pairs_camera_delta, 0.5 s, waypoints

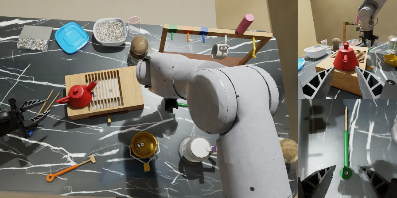R 110 8 848, 36 36 86, -17 93 -31, 40. L -344 27 746, 85 -43 32, 51 83 -25, 38. Camera 854, 4 -30 -95

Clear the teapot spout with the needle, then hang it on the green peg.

R: position x=+3 y=+4 z=+15 rotation rx=+0.6 ry=+0.2 rz=-0.9 grip=+1 | L: position x=+0 y=+0 z=+0 grip=+1
